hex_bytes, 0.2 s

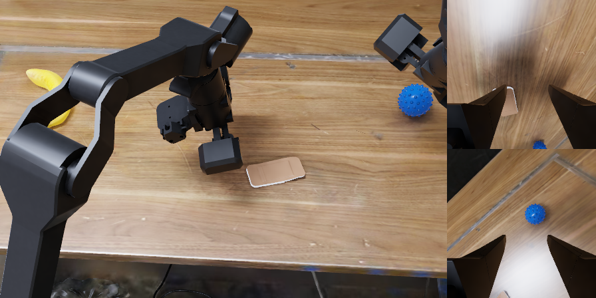R 317 558 582, 12 79 61, 75 33 -57, 56. L 3 656 535, 19 97 15, -13 -13 98, 58. Camera 717, 0 79 62, 100 0 0

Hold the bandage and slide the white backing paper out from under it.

80080080080080080054C7076CD8758937C470B527
